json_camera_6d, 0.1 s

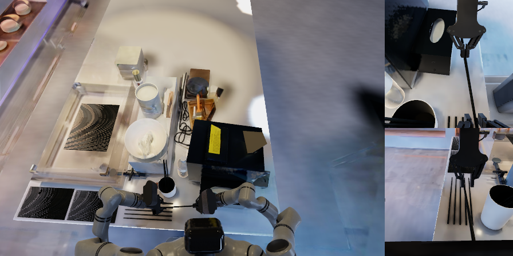R 14 388 1019, -62 41 67, -5 -87 48, 4. L -141 384 1005, 51 40 76, 3 87 -49, 17. Camera 1245, 0 -49 -87
{"right": {"position": [0.014, 0.388, 1.019], "rotation": [-0.785, -0.266, -0.560, -0.049, -0.874, 0.484], "gripper": 0.004}, "left": {"position": [-0.141, 0.384, 1.005], "rotation": [0.859, -0.274, -0.433, 0.033, 0.873, -0.487], "gripper": 0.017}}

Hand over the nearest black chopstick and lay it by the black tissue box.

{"right": {"position": [0.083, 0.391, 1.019], "rotation": [-0.790, -0.273, -0.548, -0.039, -0.871, 0.490], "gripper": 0.000}, "left": {"position": [-0.186, 0.399, 1.005], "rotation": [0.859, -0.267, -0.437, 0.022, 0.872, -0.489], "gripper": 0.018}}
